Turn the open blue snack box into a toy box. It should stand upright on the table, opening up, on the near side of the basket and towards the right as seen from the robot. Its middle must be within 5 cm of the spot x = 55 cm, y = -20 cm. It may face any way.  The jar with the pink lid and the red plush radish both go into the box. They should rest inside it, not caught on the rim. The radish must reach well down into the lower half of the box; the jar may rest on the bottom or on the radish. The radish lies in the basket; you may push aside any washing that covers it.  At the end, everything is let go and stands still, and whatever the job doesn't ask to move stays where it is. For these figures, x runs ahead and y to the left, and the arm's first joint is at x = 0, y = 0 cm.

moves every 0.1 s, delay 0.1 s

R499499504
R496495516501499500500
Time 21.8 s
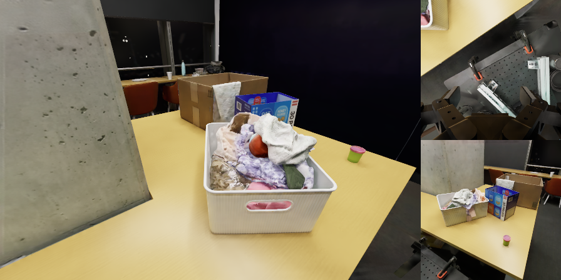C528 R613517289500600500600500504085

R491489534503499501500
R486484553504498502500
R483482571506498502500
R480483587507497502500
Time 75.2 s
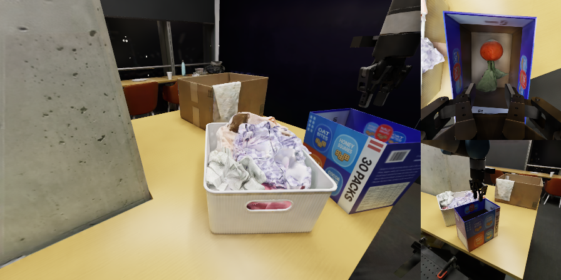C528 R612530365501600499597500522043

R499492498
R498497500
R498498500
R499498500
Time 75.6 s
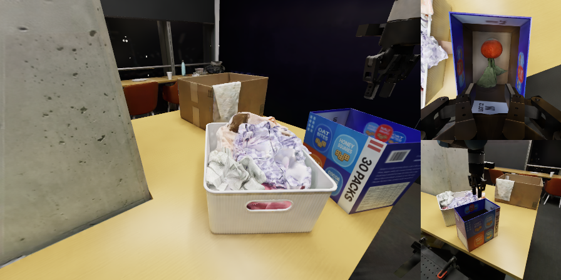C528 R612528365500600499597500522043

hold
hold
hold
hold
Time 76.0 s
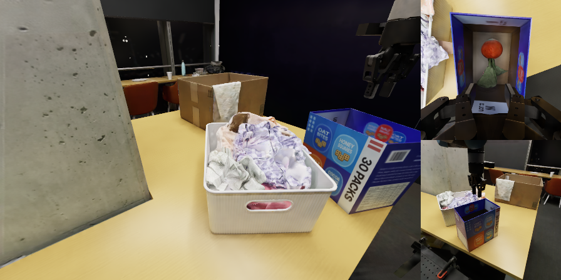C528 R612528365500600499597500522043

hold
hold
hold
hold
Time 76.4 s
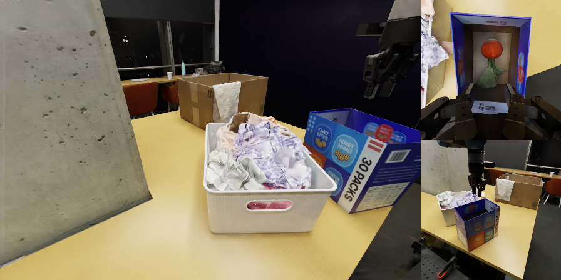C528 R612528365500600499597500522043

hold
hold
hold
hold
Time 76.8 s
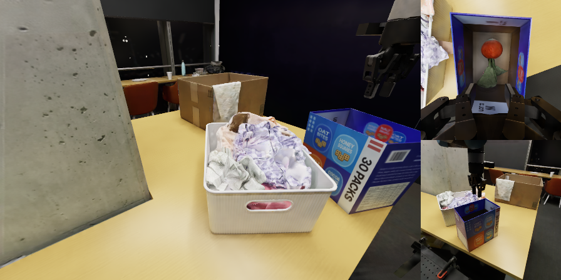C528 R612528365500600500597500522043

done
